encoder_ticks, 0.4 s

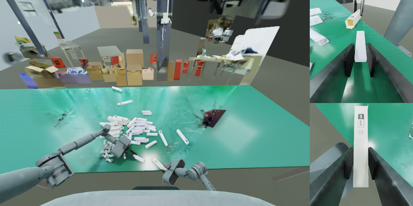R joints 99 -83 -119 -94 19 65 -22, 313 -63 23, 32 38 -87, 77 -64 0, 28. L joints -124 -76 138 -45 -97 77 118, 409 175 24, -36 -79 -50, -91 42 0, 23. Base. Camera 71 1 880, 76 0 -65, 0 -100 -1
3178,1108,690,980,2268,2791,1793,28,641,1181,3614,1542,945,2925,3385,23,0,0,2048

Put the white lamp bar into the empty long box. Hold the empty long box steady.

3184,1109,691,966,2276,2815,1788,26,642,1186,3614,1524,947,2925,3373,21,0,0,2048
